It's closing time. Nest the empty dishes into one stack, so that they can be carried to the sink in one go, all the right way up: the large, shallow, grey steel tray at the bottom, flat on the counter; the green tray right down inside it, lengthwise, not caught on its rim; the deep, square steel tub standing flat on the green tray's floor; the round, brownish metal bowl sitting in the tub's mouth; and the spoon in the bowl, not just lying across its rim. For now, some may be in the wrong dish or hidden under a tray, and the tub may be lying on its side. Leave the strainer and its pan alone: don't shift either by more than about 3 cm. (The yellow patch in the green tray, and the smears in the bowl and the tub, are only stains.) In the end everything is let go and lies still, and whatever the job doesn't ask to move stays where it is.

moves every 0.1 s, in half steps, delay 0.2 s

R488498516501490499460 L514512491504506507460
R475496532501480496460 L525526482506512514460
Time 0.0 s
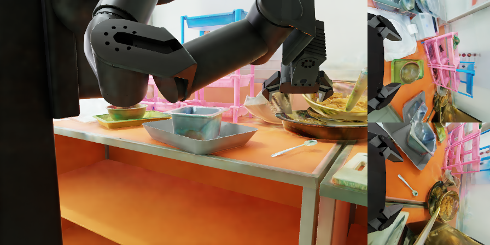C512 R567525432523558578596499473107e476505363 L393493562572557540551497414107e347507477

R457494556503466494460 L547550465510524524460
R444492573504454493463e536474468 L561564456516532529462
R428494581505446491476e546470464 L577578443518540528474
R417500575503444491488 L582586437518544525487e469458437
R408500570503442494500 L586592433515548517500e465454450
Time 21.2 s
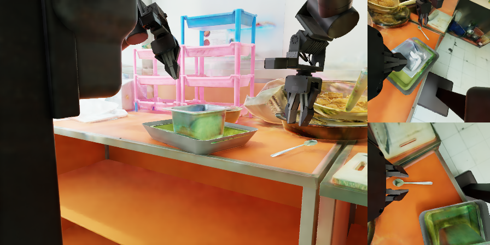C512 R578544452492600496457500590035e559438399 L492512488529590467409537520000e402494538

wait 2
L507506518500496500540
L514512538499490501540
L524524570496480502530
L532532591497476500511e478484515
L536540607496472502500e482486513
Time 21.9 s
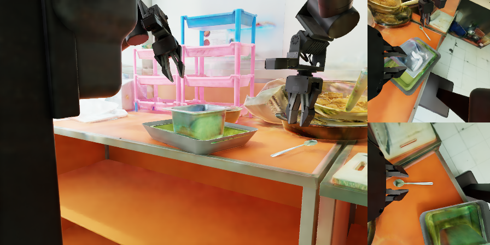C512 R578544452492600496457500590035e559438399 L495514496532589468408538514037e401493539

L538542614496470502500
L538542617496468502500
L539542615496470502500
L538538608494472500500
L538534600494474500500
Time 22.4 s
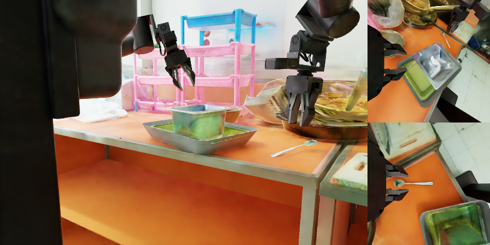C512 R578544452492600496457500590035e559438399 L505525524539588474408537488039e399492540

L527526576496480502500
L521518553497486500500e521506492
L512508525499492499500e513508493
L503504506
hold
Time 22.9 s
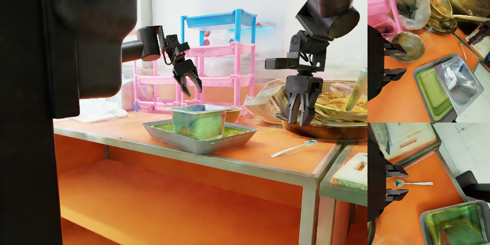C512 R578544452492600496457500590035e559438399 L511530541543587478411537473039e403492540

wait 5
L508520500504498501500
L516538501509498503500
L520552497509498503500
L521556498509496503500
L517552497506498503500
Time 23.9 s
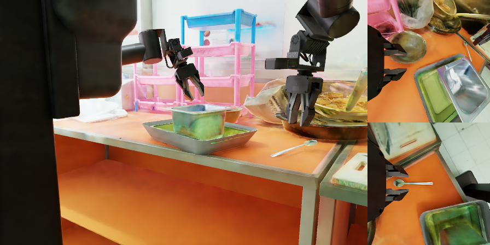C512 R578544452492600496457500591035e559438399 L514536542544588483412538473039e406493538

L514544497
L508532500
L506526500
L504516498501500501460
L501508499500500503460
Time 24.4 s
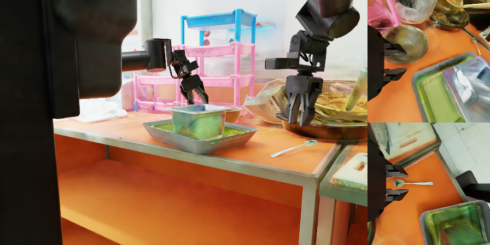C512 R578544452492600496457500591035e559438399 L518546542543589486412538473033e409495536

L499502499499500501474
L500500500500500500493
L500500500500500500494
L499500501500500500494
L494480497
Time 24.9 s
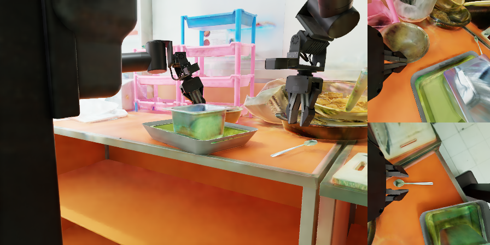C512 R578544452492600496457500591035e559438399 L518547542542590486411537472007e410495536

L488460492
L486428486
L481406482
L480394478
L478392474501502496494e487492507
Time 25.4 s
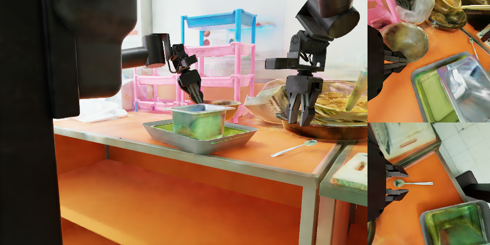C512 R578544452492600496457500591035e559438399 L514535539541590486411536472007e407494537

L476404450503512494494e490496504
L476420427503520494494
L469454402503530497494
L469474388503536497494
L459492381500538500494
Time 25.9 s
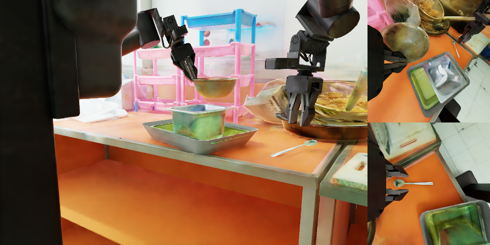C512 R578544452492600496457500591035e559438399 L508514523541589482409539485007e404492539

L452496382499538501494
L447498394500534503494e490496504
L444500402500530503494e490492507
L456500430501522501494
L468500450499518501494
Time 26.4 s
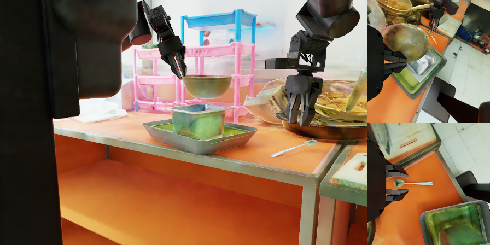C512 R578544452492600496457500591035e559438399 L495512495532590470408538514007e403493538

L482502475499510501494
L494502492e499490507
Le497488509
hold
hold
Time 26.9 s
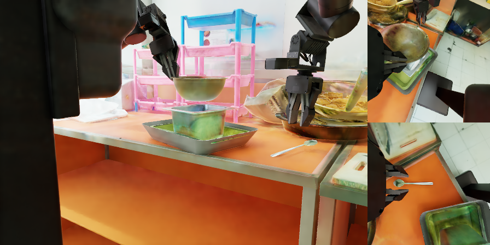C512 R578544452492600496457500591035e559438399 L491513488529590467409537521007e402493539

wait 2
R500522500501500496500 L500514503
R500542500503502491500 L500530506499498499494
R491558497504500493500 L497544506
R491564497505500491500 L496548504
R490558496 L497546500e484502499
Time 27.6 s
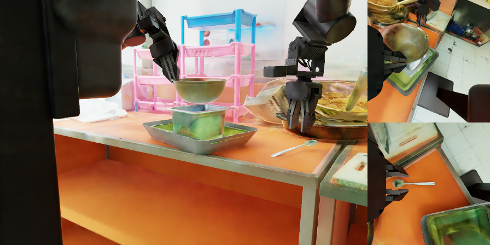C512 R579550453497600499458500591035e559440399 L492517489531589467410538520007e400493539

R489548495 L497544500e487502499
R496534499 L497534503
R499528499 L499524501
R499516501500498500465 L500512500499500501514
R497506500500498500465 L500506500499500501512
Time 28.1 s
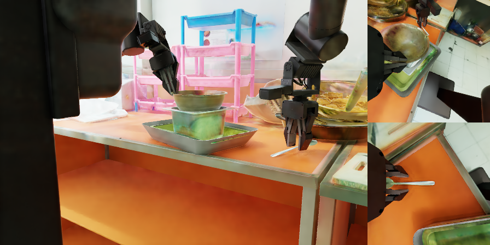C512 R578561452500600500459499591035e560444401 L491526489530589467410538520007e397494539

R499500501500500500478 L500502500500500500509
R499500501500500500493
R499500501500498500493
R499500501500498500493
hold
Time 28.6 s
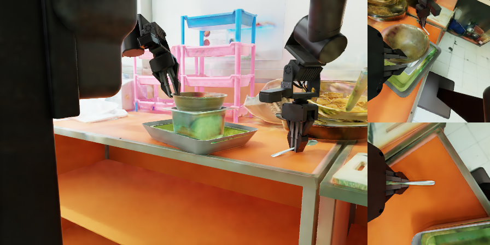C512 R578562452500600500459500591008e560444402 L491526489530589466410538520018e396494539

L493482504
L486464506
L482448519
L479442527501500501500
R500478500 L482454565504502504500
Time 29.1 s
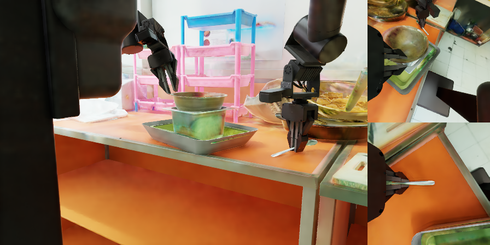C512 R578562452500600500458500591008e560444400 L488519491529589466409537520018e394491541

R500456500 L485468597507504504500
R503420503 L484476621504498504500
R500396503 L482476623
R483382517502506504493 L480476619501494499500
R464380526502508510493 L480478611500494494500
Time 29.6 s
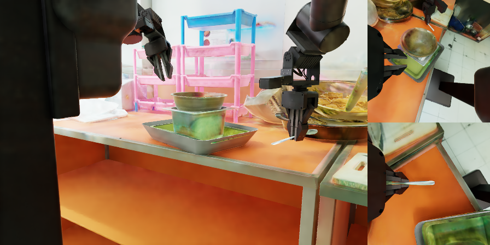C512 R577548451499600498458501591008e559441395 L483512511525591466409534524018e388484545

R440390537500508514493 L485482585497494494500e468468511
R425404541500512517493 L487486565498494496500e475472509
R413416544498512520493 L492492534
R408424545498512523493 L499498513
R401434546496514521493
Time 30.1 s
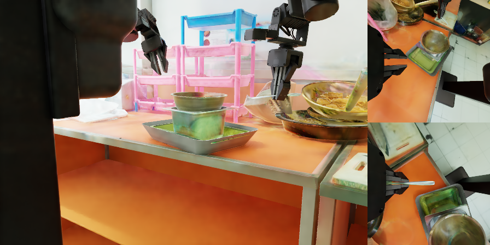C512 R560522459484599496467498594008e557437388 L479509530529589466409537520018e381478547

R395444546495514523493
R389458546495512526493
R388472548494514527493
R385494548491514527493 Le496486504
R384508547492514526493 Le496486504
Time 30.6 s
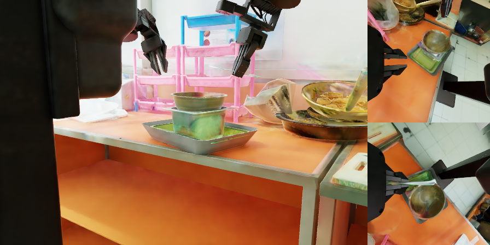C512 R532508472460592497482496598008e557432395 L479509530529589466409537520018e381477547

R389518541492514526493 L496500504
R395520538491512524493
R421518527493508519493
R442514520496506513493
R472508509496504507493
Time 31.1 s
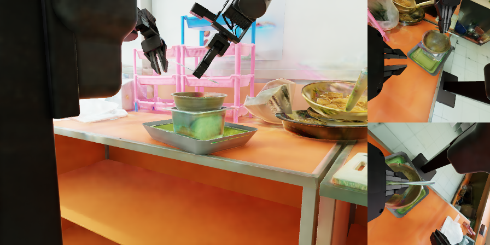C512 R504511484440580498495498600008e558429410 L479509530529589466409537520018e381476548

R492504500
hold
hold
hold
hold
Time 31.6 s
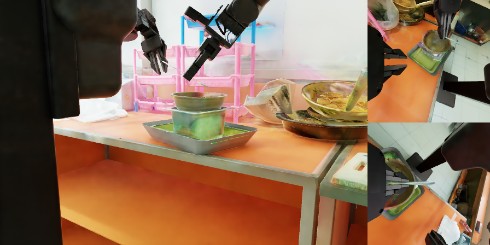C512 R502512485438579498496500600008e559430414 L479509530529589466409537520018e380475548

R503518500
R504536501499500501493
R506548500
R506552500497502503493
R503552497
R501550496
R498548496
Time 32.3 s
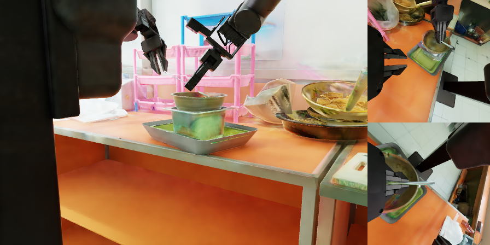C512 R503523485437578498497500600008e559435417 L479509530529589466409537520018e380475548

R500548497
R500536497
R500526497
R500512497500500500517
R501506499500500500517
